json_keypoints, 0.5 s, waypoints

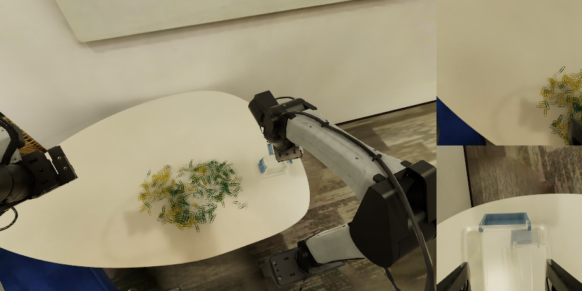R 298 -279 143, 19 -53 -83, -95 12 -29, 57. L 267 312 308, 47 15 -87, 30 -95 1, 98. Camera 12 27 701, 52 -14 -84, -27 -96 0
{"right": {"points": [275.4, -215.5, 242.3, 334.7, -283.3, 154.1, 261.5, -273.7, 131.3]}, "left": {"points": [210.6, 294.6, 412.7, 285.2, 255.9, 308.8, 249.5, 368.1, 308.1]}}

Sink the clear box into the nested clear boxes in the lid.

{"right": {"points": [272.5, -216.6, 242.5, 328.1, -286.0, 154.2, 259.4, -276.5, 133.2]}, "left": {"points": [214.3, 295.7, 407.8, 284.5, 255.6, 301.3, 249.7, 368.4, 301.3]}}
